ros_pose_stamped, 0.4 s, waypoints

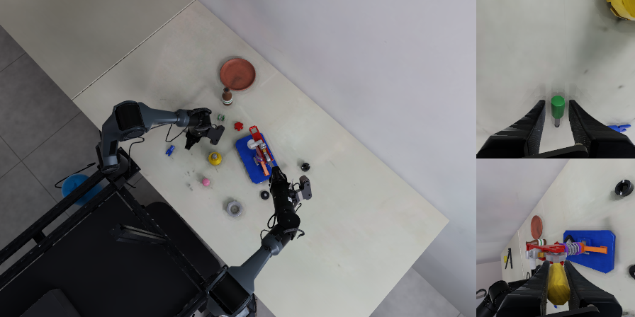R 379 -146 208, 52 65 -55, -19 -54 -82, 18. L 298 203 21, -10 23 -97, -93 -38 0, 31. Camera 105 -255 1337, 18 20 -96, 73 -68 0
right_pose: {position: {x: 0.3786, y: -0.1461, z: 0.2075}, orientation: {x: -0.855, y: 0.210, z: -0.198, w: 0.430}}
right_gripper: {position: 0.0180}
left_pose: {position: {x: 0.2984, y: 0.2032, z: 0.0214}, orientation: {x: -0.823, y: 0.554, z: 0.104, w: 0.068}}
left_gripper: {position: 0.0307}

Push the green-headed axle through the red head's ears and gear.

right_pose: {position: {x: 0.3787, y: -0.1462, z: 0.2076}, orientation: {x: -0.854, y: 0.211, z: -0.199, w: 0.431}}
right_gripper: {position: 0.0000}
left_pose: {position: {x: 0.2971, y: 0.2044, z: 0.0179}, orientation: {x: -0.822, y: 0.556, z: 0.103, w: 0.069}}
left_gripper: {position: 0.0296}
